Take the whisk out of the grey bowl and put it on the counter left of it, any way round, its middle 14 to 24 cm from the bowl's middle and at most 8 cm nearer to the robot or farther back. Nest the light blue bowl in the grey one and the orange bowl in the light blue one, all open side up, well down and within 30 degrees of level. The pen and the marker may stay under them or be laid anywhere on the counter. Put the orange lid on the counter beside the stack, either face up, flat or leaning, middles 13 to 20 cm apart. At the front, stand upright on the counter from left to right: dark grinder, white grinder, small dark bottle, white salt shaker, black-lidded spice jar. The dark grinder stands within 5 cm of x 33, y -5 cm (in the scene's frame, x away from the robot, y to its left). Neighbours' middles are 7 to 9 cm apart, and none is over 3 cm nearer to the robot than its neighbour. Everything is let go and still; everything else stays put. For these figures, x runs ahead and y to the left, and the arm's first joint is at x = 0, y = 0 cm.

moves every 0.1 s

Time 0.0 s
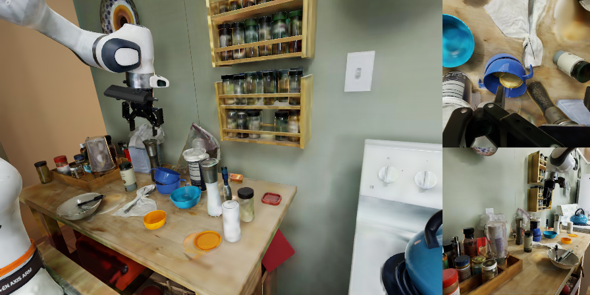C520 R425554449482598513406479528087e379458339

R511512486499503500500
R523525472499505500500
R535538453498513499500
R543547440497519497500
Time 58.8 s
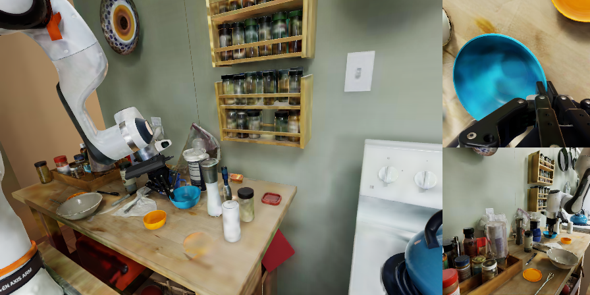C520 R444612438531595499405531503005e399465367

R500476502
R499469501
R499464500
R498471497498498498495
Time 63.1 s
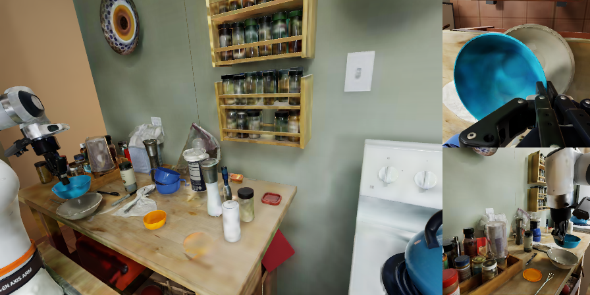C520 R350589435528595484418532548005e365460350

R493519514500504501495
R498512515501503501495
R498507516502503501495
R498503518503503501495
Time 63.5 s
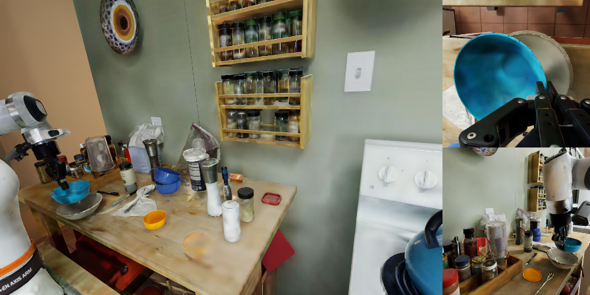C520 R350593434528594481419533548005e367460355

R499501518503503501495
R499501518503502501495
R499501517503502501495
R499501517503502501495
R499501517503502501495
R499501517503502501495
R499501517503502501495
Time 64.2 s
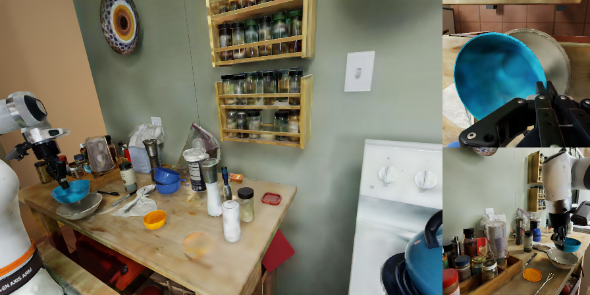C520 R349592435528594482419533548005e368460356

R499502515503502501495
R499503510
R499502505
R500501502
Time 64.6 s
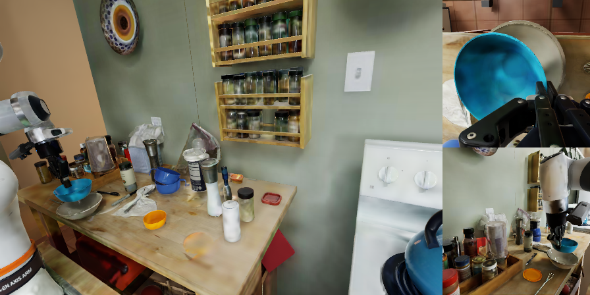C520 R349593438526595483419531550005e369460359

hold
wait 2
R500517501
R501534501
R500542499
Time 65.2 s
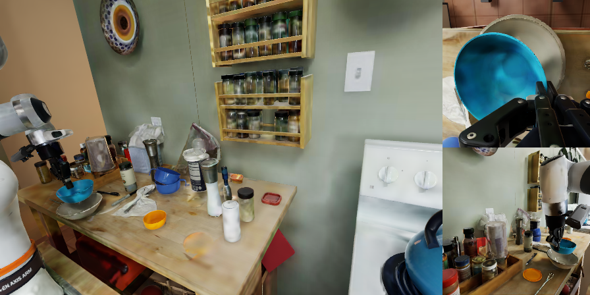C520 R350596439528595485420532550005e371461362

R498544496
R497534495498501502495
R496524496
R496514497
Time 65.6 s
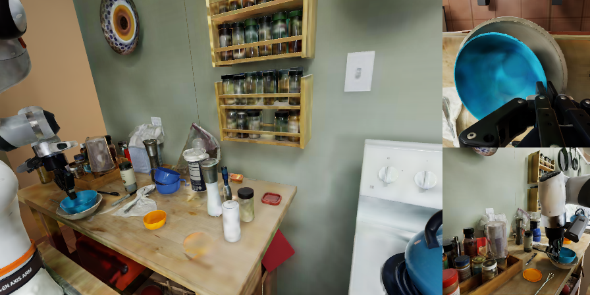C520 R350606438526595483420531551005e377464372

R496507499
R497502499
R497500500
R498500499500500500514
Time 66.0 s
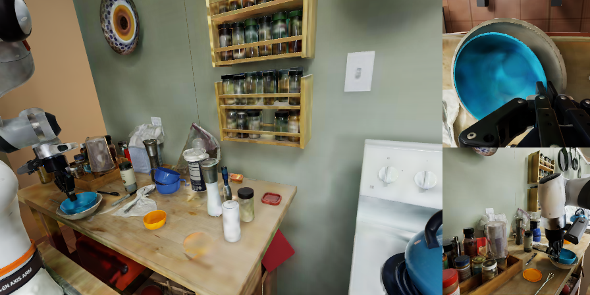C520 R350608438526595483420531551005e378464373

R498500499500500500510
R498500499500500500508
R497500499
R497500498
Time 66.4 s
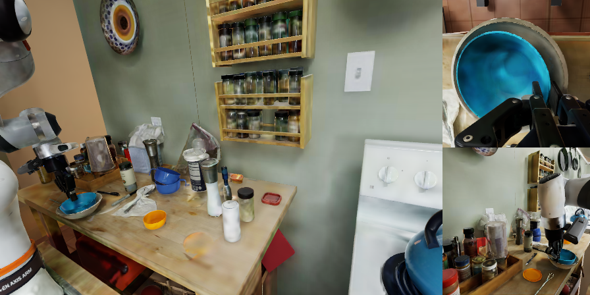C520 R350607439526595483420531551014e378464373

R497500498
R497500498
R497500498
R497500498
R498500499
R498500499
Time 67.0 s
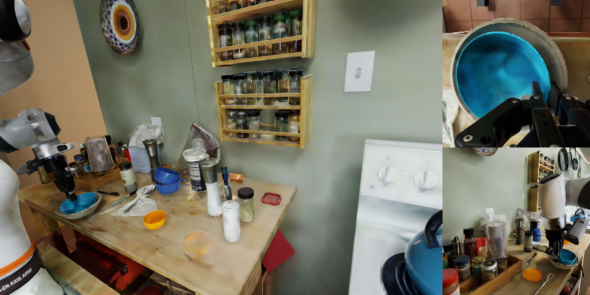C520 R349608438526595483420531551014e377464374

hold
hold
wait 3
R495481503
R490463506
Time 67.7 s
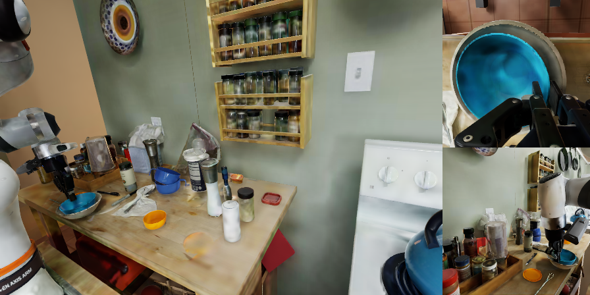C520 R348607439525595483420530552014e377464372

R497457504
R508456499501498499500
R535466486502498500513
R558474476503498501513
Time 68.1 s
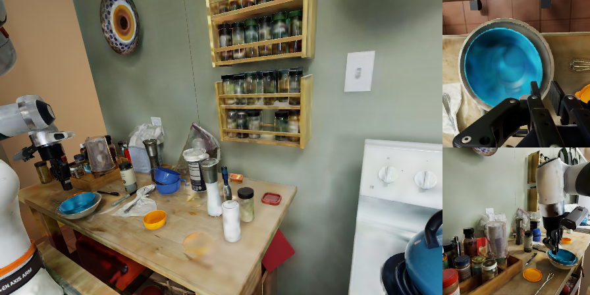C520 R348596440521596484420526554022e372461362

R584484468505500503510
R599490465508501505500
R604494465509502506500
R602496465510502507500
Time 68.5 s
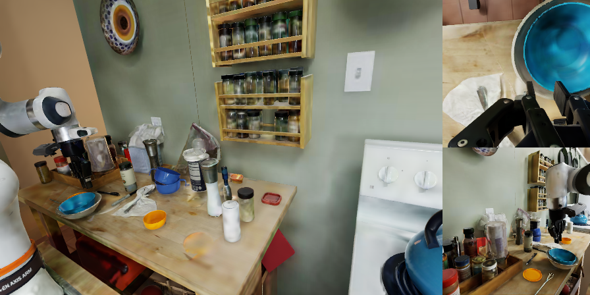C520 R370594435514598487420518557027e366459347

R596498466511502508500
R592499467511502509500
R589501466510502509500
R587502466509502509500
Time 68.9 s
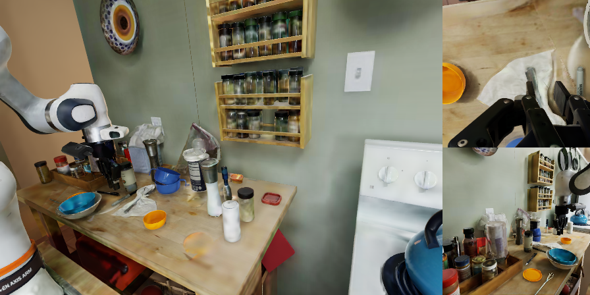C520 R398593428503600498422503563027e367459337

R584505463509502510500
R581507461509502510500
R576512456508501509500
R572516453507501509500
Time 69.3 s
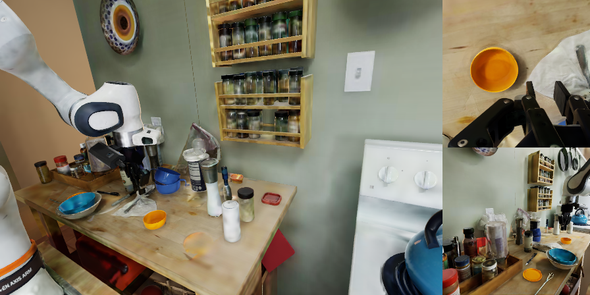C520 R424593418492599508426489566027e373458336

R561521455505500507500
R552523459504500506500
R537526471502499504500
R525529480501498502500
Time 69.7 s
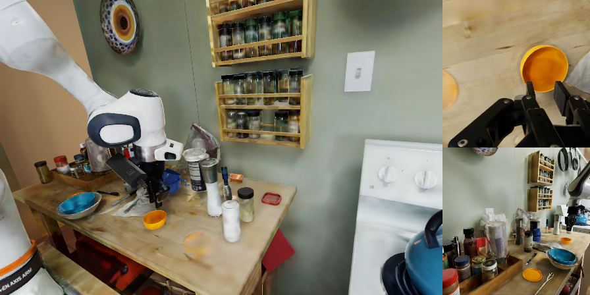C520 R441599405485598515429479567027e381458339

R511527492
R503523499499497500500
R500515501499497500500
R500508502
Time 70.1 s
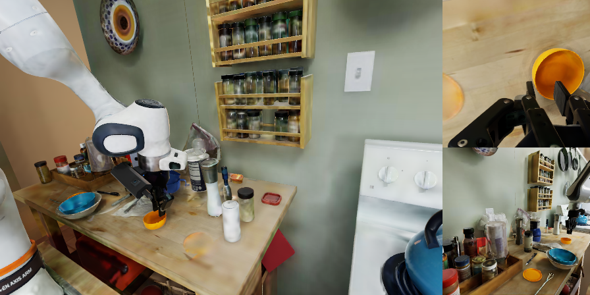C520 R442604403485598514429479567027e386458344

R501504501
R501502501
R501502500
R501503500
R501503500
R501503500
R501503500
R501503500
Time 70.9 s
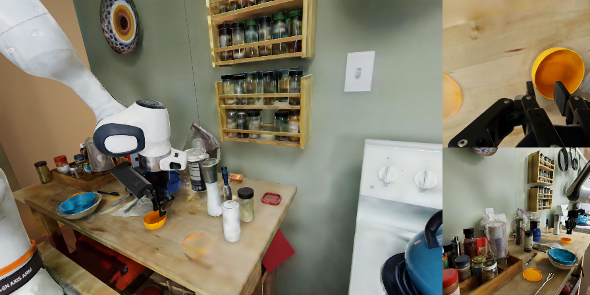C520 R442605404485598514429479567027e386458345

R501503500
R501502499
hold
hold
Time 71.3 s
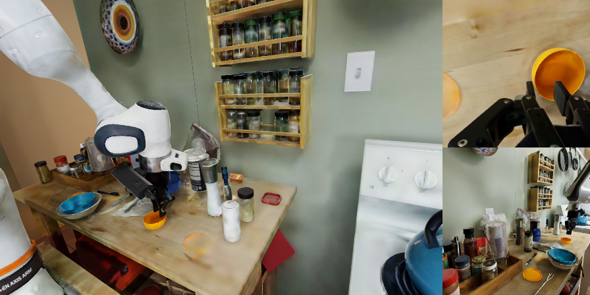C520 R442605404485598514427479565027e387459346

hold
hold
hold
hold
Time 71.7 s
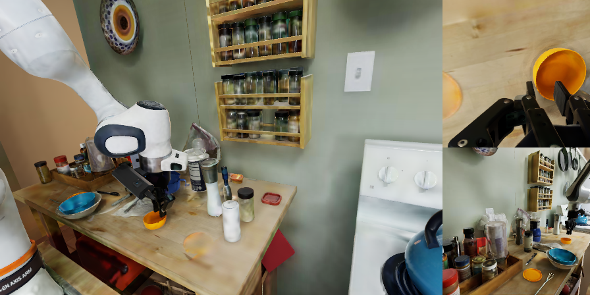C520 R442605404485598514427479566027e387459346

hold
hold
hold
hold
R488497511498500498500
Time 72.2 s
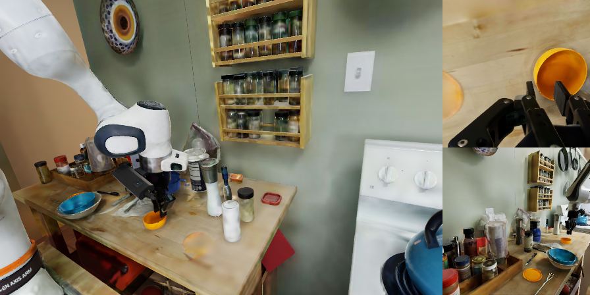C520 R442605404485598514427480565027e386459346

R477495521496500496500
R474490524491501491500
R474484523488501487500
R476482519486502484500
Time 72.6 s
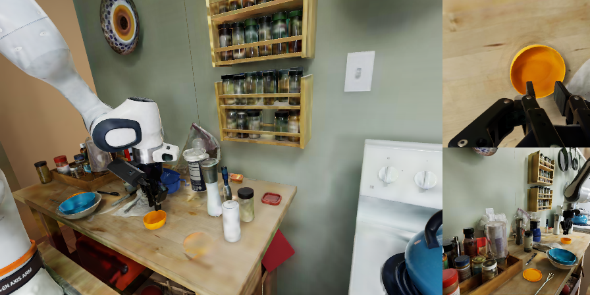C520 R436604412492600505425491565027e383458347

R479483515486503482500
R478489512486503482500
R477495511485503482500
R482504506487503486500
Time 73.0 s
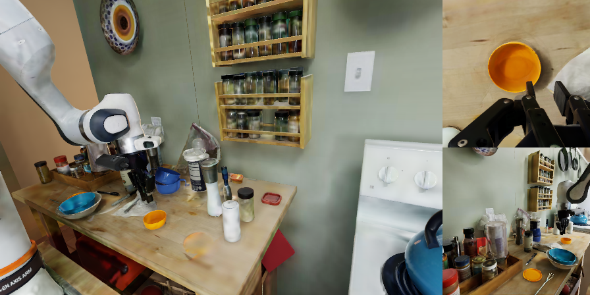C520 R429601418508599493424510565027e378458348

R488511503490503489500
R499513498494503495500
R506514494497503498500
R509509496498503500500
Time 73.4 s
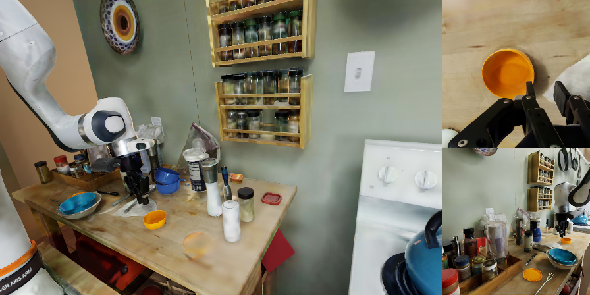C520 R426604418515598486426520564027e378459351

R507505498
R505502501
R503501501
R503500501
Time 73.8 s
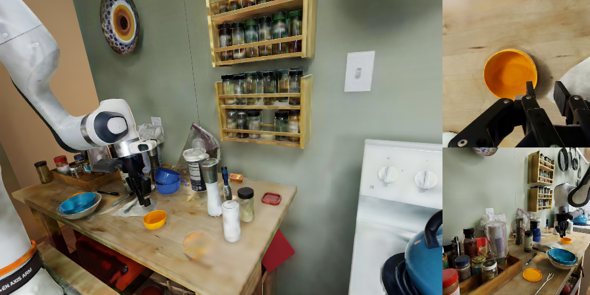C520 R426605418514598486427520565027e380459352

R503500500
R503501500
R503501500
R503501500
R503501500
R503501500
R503501500
hold
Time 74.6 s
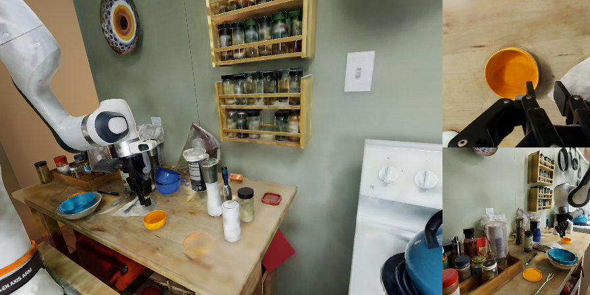C520 R427605418515598486427520565027e380459353

hold
hold
hold
R498499500
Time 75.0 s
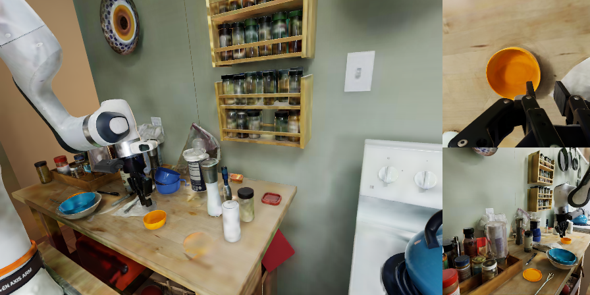C520 R428605417515598485427521566027e381459353

R498499500
R499516497
R501532495
R501535494
R500533493
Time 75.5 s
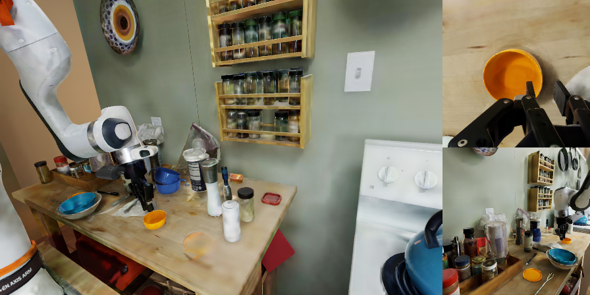C520 R428612417517597485427522565027e385460357

R500523495
R501513498
R501505501
R501501501
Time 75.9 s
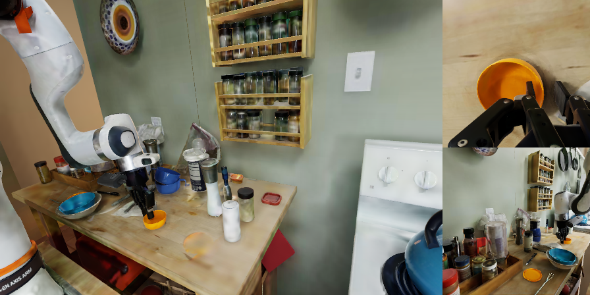C520 R428616416515598485427521565027e390461361

R501499501501500499472
R501499500501500499472
R501499500501500500476
R501499500501500500486
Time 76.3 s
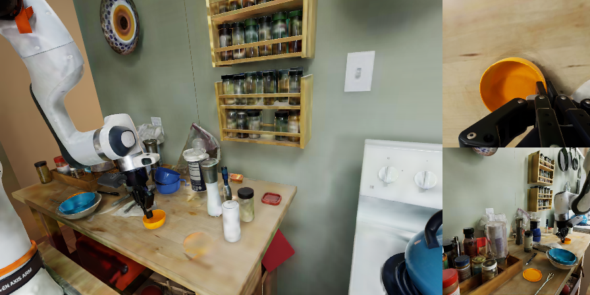C520 R428616416515598485428522565005e390461361

R501499500501500500494
R500500500501500500495
R500500500501500500495
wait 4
R500486499
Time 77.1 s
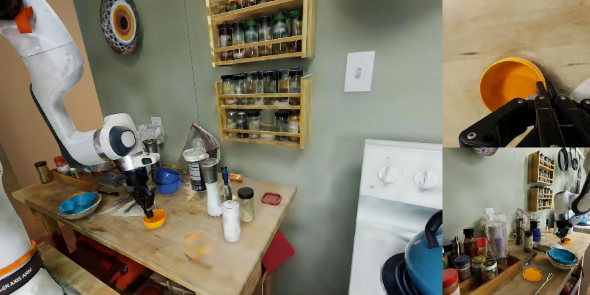C520 R428616416516598485428521566005e390461361

R500473499
R499466498
R499463496
R496471493
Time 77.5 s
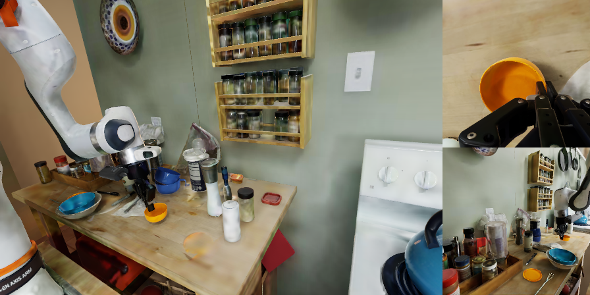C520 R430610418515598487429520567005e386460357

R493481492498498500495
R491489491498498500495
R491494491498498501495
R491495491497498501495
